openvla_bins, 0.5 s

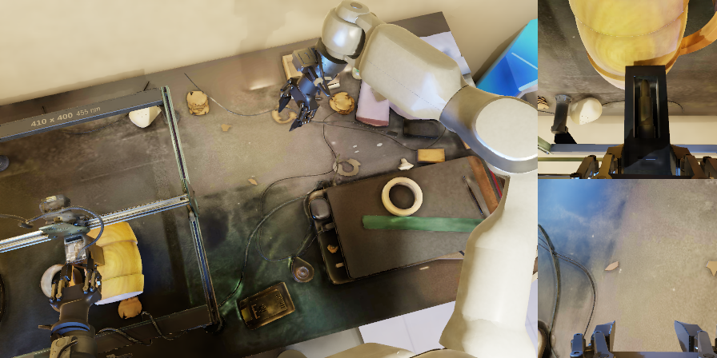R 43 -146 1064, -34 45 83, -45 -85 27, 58. L -401 169 927, -23 -64 73, -96 25 -9, 42. Camera 1163, 0 -31 -95

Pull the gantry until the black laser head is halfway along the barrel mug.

128 128 128 128 128 128 168 132 134 126 128 128 128 81
